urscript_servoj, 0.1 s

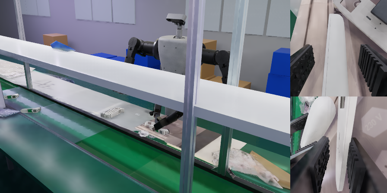R joints -64 93 12 -104 -12 77 132, 349 83 33, 64 44 -64, -45 -47 -76, 18. L joints -108 -62 145 -111 -62 59 42, 412 138 29, -6 -74 -66, -100 7 1, 48. Camera 1703 1194 864, -70 -63 -34, -67 74 0
servoj([-1.1154, 1.6195, 0.2140, -1.8098, -0.2076, 1.3422, 2.2993]) # right
rq_move(199) # right
servoj([-1.8926, -1.0821, 2.5354, -1.9383, -1.0813, 1.0336, 0.7346]) # left
rq_move(102) # left

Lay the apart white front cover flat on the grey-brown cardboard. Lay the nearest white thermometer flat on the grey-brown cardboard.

servoj([-1.1183, 1.6124, 0.2088, -1.8363, -0.2107, 1.3651, 2.3014]) # right
servoj([-1.9036, -1.0795, 2.5334, -1.9534, -1.0827, 1.0432, 0.7205]) # left
rq_move(104) # left
